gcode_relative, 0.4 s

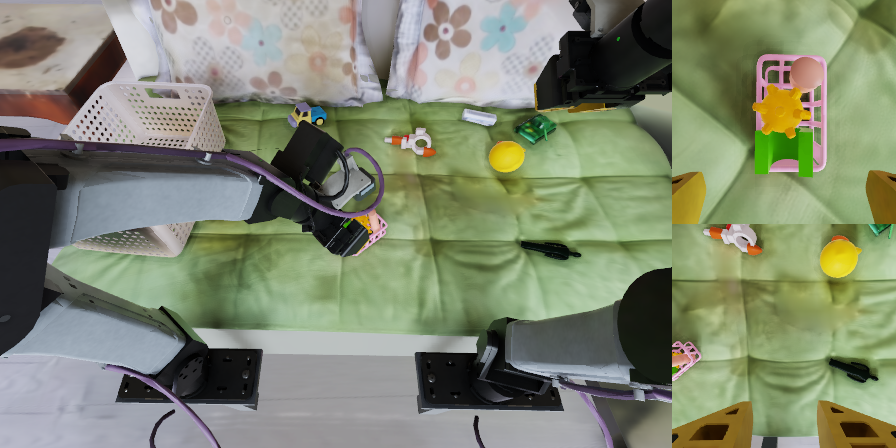R 278 -275 312, 46 0 -89, 0 -100 0, 28. L 247 -6 76, 31 -47 -83, -78 -62 6, 78. Camera -83 1 570, 55 1 -83, 2 -100 0

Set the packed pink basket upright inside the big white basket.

T1 G91 G1 X0.0 Y0.0 Z0.0 A0.0 B0.0 C0.0 S29.1
T2 G91 G1 X3.9 Y-16.5 Z-21.1 A1.4 B-3.6 C-1.1 S77.8
